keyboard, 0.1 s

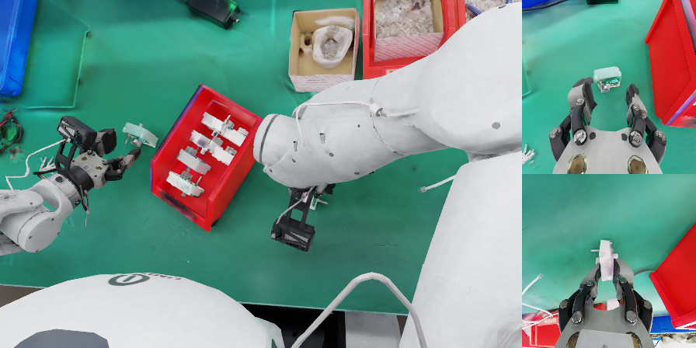R -90 797 152, -3 100 -7, -93 -1 36, 21. L -484 777 261, 42 56 72, 85 5 -53, 55. Camera 850, -22 95 22, 97 23 0

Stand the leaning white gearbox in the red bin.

R> a2 r15 q2 x21 L> r3 k1 e4 j2 x12
